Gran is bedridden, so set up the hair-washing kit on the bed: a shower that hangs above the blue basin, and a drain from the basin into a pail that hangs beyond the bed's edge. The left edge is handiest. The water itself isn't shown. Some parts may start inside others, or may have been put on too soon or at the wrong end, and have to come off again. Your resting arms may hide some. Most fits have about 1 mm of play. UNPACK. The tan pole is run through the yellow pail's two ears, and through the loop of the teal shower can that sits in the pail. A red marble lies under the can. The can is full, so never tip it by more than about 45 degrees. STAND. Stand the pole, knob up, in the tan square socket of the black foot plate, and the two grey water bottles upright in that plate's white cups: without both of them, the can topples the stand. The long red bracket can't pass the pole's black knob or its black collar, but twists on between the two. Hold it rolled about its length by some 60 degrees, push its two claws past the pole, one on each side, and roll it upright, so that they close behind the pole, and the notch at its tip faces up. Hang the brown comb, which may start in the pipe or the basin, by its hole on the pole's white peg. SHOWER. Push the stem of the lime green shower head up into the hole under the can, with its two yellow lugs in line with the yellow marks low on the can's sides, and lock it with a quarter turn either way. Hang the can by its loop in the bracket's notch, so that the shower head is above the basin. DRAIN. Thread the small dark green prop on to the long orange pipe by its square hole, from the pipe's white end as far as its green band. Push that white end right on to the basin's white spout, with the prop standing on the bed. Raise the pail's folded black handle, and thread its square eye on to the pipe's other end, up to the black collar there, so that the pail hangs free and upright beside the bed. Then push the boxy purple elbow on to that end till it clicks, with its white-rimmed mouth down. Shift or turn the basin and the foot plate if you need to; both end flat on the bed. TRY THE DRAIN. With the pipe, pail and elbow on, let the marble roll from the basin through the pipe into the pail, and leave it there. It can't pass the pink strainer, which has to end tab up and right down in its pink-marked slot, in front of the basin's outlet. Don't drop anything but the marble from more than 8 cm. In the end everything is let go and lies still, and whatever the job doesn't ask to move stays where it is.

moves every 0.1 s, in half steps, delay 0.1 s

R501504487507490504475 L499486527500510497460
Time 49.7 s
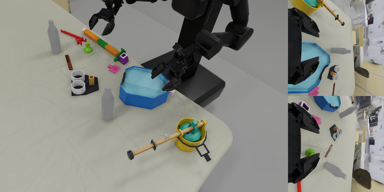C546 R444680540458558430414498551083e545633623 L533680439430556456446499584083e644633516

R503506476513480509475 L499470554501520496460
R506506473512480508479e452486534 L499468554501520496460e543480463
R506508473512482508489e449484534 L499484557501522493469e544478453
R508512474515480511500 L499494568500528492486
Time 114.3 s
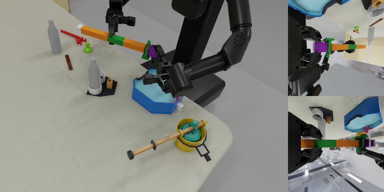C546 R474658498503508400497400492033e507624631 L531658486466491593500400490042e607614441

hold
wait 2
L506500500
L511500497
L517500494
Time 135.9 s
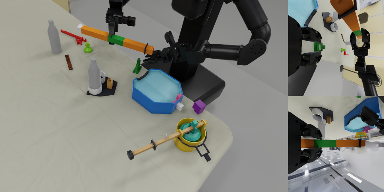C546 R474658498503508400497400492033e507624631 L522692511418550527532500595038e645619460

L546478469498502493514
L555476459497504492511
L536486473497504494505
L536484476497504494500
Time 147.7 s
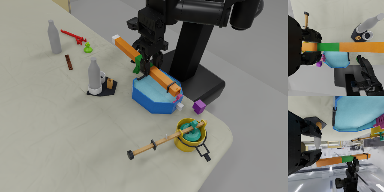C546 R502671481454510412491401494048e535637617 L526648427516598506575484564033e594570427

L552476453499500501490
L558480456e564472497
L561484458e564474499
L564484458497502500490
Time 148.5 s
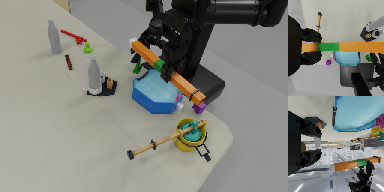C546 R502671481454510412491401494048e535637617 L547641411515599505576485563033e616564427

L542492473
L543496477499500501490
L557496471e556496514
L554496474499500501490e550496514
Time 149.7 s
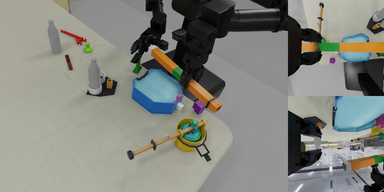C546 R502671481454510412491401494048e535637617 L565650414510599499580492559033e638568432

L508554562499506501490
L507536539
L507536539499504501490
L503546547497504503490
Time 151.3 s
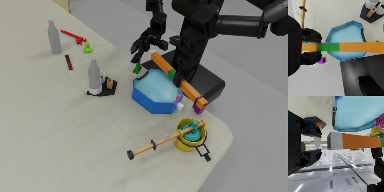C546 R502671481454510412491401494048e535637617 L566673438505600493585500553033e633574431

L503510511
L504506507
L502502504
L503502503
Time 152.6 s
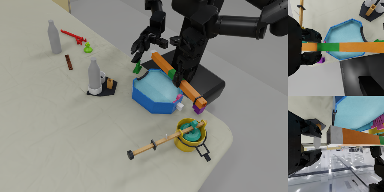C546 R503672483458516410485402489048e532636620 L566674440505600493585500552033e633575431

R496476519512482478500
R498484514509486481500
R498488511507488484500
R499494513507488487500
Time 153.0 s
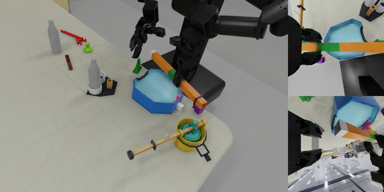C546 R503670487473530408472407478048e522630628 L566674440505600493585500552033e633575431

R496494513508488488500
R496498516511486483500
R498498517512482478500
R494498519513480477500
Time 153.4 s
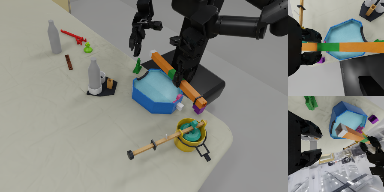C546 R504671490488540409462413467048e514625632 L566674440505600493585500552033e633575431

R492498520513480477500
R489500520513480477500
R492506520513480477500
R488510522513482477500
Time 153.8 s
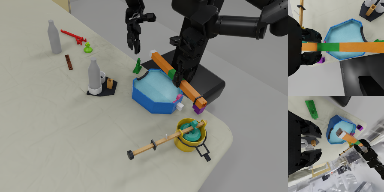C546 R506672495511549414452427452048e503619634 L566674440505600493585500552033e633575431

R488512522513482477500
R488514522513480477500
R489516520515480478500
R488518522515480478500
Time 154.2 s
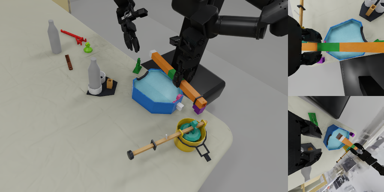C546 R506675500533554423448442437048e495616632 L566674440505600493585500552033e633575431

R492520523515480475500
R491524522516482474500
R492522520516482474500
R494524519515482475500
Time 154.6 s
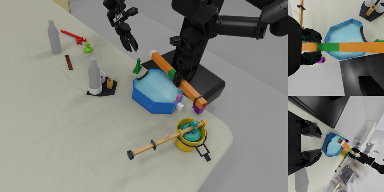C546 R506678506555554436449461424048e490617625 L566674440505600493585500552033e633575431

R494526519512482476500
R493524516511484480500
R492522512509488484500
R496516510508490486500
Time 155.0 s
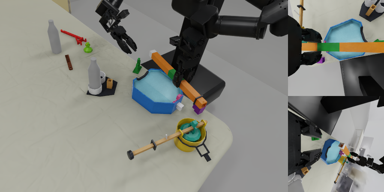C546 R506683510571549449454476414048e489622616 L566674440505600493585500552033e633575431

R498518511508490486500
R498524511511488483500
R496528513511488483500
R496524510508490486500
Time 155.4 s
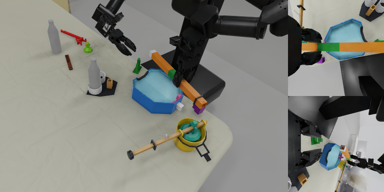C546 R507687513580543459460487409048e488626608 L566674440505600493585500552033e633575431

R496520507507492490500
R496518504505494491500
R496514504504494493500
R497514503504496493500
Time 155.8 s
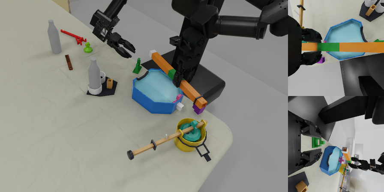C546 R506691516586538466465495406048e489629600 L566674440505600493585500552033e633575431

R497512503504496493500
R499512504504496493500
R497510503503496494500
R497506500
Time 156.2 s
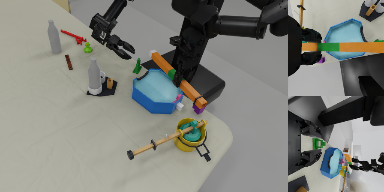C546 R506694517589535470468499405048e489630594 L566674440505600493585500552033e633575431

R497502497e490494490
Re490494496
hold
hold
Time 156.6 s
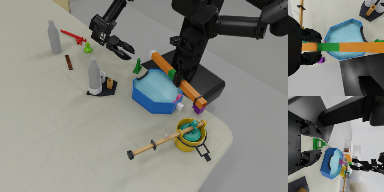C546 R506694517589534471469500405048e488630592 L566674440505600493585500552033e633575431

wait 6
R520506491
R531512485
R532510489
R525510494
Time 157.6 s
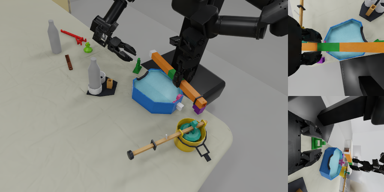C546 R509696515589534470469499405048e489630591 L566674440505600493585500552033e633575431

R522510494
R524508495
R518506498e496496502
R516506498e494496500
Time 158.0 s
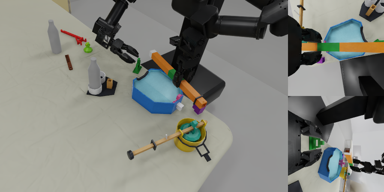C546 R513697513589534470468499405048e490631591 L566674440505600493585500552033e633575431

R513506501
R513504498
R514506497
R511506500
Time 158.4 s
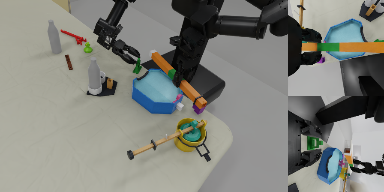C546 R516698512589534470469499405048e490631591 L566674440505600493585500552033e633575431

R507504501501500499460
R503504503501500499460
R503502503501500499461
R503500503500500500479
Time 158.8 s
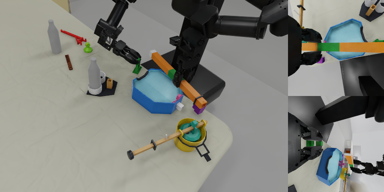C546 R517698512589534471469500405020e490631591 L566674440505600493585500552033e633575431

R501500501500500500481
R501502501500500500481
R501502501500500500481
hold
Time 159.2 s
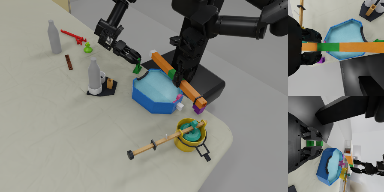C546 R517698512589534470469500405020e490631592 L566674440505600493585500552033e633575431

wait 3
R503462500500506500490
R503422500500512500490
R507412498497524500490
R517422494497534500490
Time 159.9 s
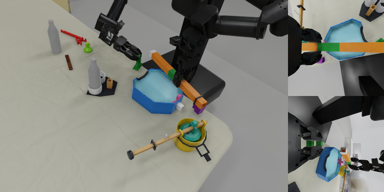C546 R517690512587534463461500408020e488627603 L566674440505600493585500552033e633575431

R523432505499536499490
R520428502499536499490
R518430501499536499490
R521430501499536499490e508438576
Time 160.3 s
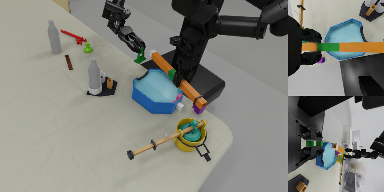C546 R519677511573534440436500423020e487616624 L566674440505600493585500552033e633575431

R523430502499536499490e506436569
R520430502499538499490
R522448494499526499490
R528464485500514497490
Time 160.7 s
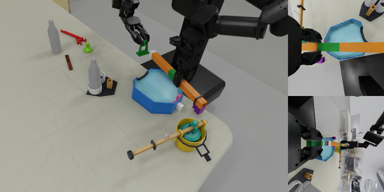C546 R521664511553534422418499443020e488603636 L566674440505600493585500552033e633575431

R519480480499508499490
R512490484
R509496484
R507496484
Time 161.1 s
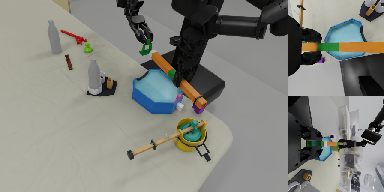C546 R525661508550533420415500447020e488603637 L566674440505600493585500552033e633575431

R508494486
R508496486
R507496487
R503496491
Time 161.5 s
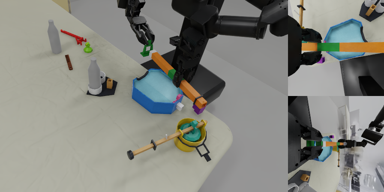C546 R527661505550533420415500447020e489606636 L566674440505600493585500552033e633575431

R500496497
R499496499
R499496499
R499496499
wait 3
R504498490
R508498483
